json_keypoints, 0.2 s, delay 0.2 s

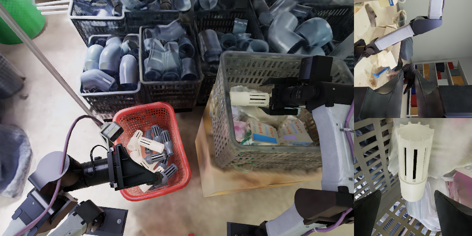R 465 -266 540, 55 6 -84, -83 -10 -55, 75. L 126 82 636, 34 -94 -3, -14 -8 99, 16. Camera 55 25 1082, 46 3 -89, 11 -99 2
{"right": {"points": [399.3, -272.9, 640.3, 504.2, -261.5, 566.1, 425.8, -270.8, 514.1]}, "left": {"points": [85.3, 194.8, 639.3, 123.2, 80.4, 653.2, 128.1, 83.3, 618.1]}}

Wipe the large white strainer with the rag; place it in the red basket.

{"right": {"points": [415.1, -278.2, 621.4, 517.3, -266.5, 543.2, 435.9, -275.9, 494.0]}, "left": {"points": [86.3, 202.9, 638.7, 117.7, 87.0, 647.4, 117.5, 87.2, 627.4]}}
